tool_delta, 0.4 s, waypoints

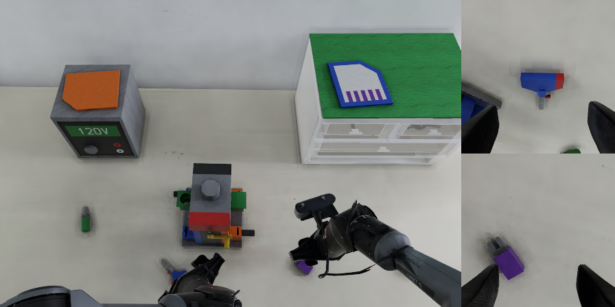R 197 799 227, -3 99 10, 95 -1 30, 60. L -96 802 161, -33 87 37, -68 5 -73, 71. Camera 865, 0 86 51, 100 0 0

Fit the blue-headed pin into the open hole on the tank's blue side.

R500500500500500500501 L503501552496497506499
